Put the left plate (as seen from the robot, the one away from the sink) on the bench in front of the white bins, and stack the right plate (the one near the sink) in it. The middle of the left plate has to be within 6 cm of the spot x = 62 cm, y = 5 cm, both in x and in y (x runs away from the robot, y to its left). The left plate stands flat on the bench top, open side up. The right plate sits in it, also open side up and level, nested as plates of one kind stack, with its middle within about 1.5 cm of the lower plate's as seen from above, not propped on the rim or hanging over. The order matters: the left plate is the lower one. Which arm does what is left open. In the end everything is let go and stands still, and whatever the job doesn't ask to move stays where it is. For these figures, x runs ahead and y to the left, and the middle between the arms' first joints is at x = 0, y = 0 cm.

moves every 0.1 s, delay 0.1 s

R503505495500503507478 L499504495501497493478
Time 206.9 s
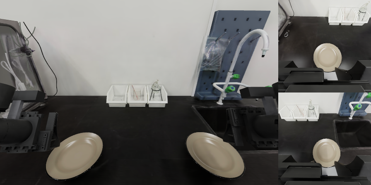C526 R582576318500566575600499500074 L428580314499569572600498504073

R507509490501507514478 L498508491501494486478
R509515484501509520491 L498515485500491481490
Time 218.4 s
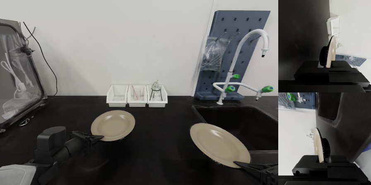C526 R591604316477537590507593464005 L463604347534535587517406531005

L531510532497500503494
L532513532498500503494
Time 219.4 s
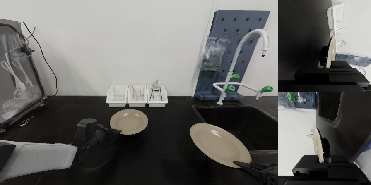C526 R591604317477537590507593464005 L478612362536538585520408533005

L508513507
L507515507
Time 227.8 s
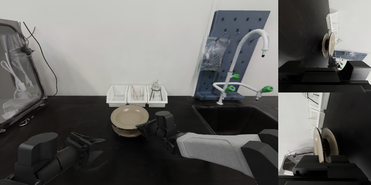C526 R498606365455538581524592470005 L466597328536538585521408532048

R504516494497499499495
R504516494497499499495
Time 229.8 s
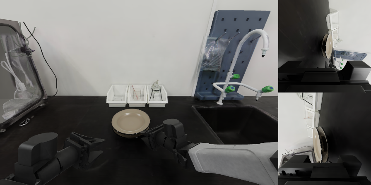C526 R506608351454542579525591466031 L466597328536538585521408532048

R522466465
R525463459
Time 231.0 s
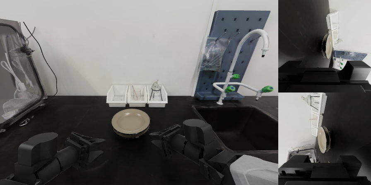C526 R515594336454540579525591468031 L466597328536538585521408532048

hold
hold
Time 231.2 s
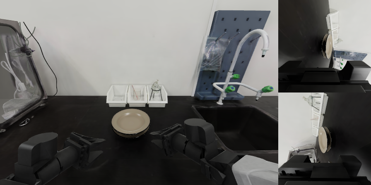C526 R515594336454540579525592468031 L466597328536538585521408532048

hold
hold
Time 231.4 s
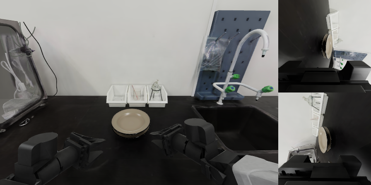C526 R515594336454540579525591468031 L466597328536538585521408532048

hold
hold
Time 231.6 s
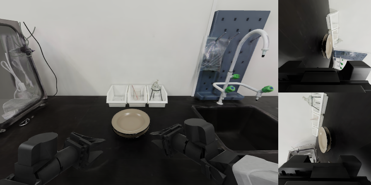C526 R515594336454540579525591468031 L466597328536538585521408532048

hold
hold
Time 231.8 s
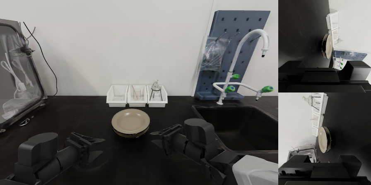C526 R515594336454540579525591468031 L466597328536538585521408532048

hold
hold
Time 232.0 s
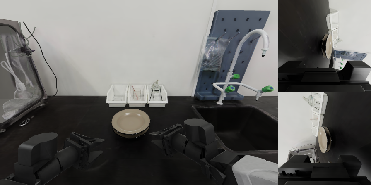C526 R515594336454540579525591468031 L466597328536538585521408532048

hold
hold
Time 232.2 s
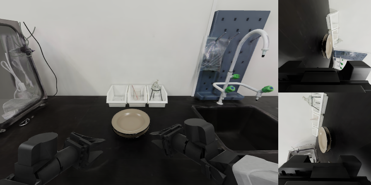C526 R515594336454540579525591468031 L466597328536538585521408532048

hold
hold
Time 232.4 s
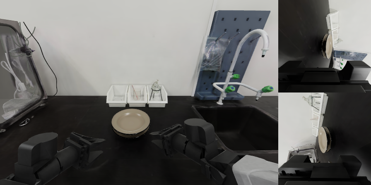C526 R515594336454540579525591468031 L466597328536538585521408532048

done
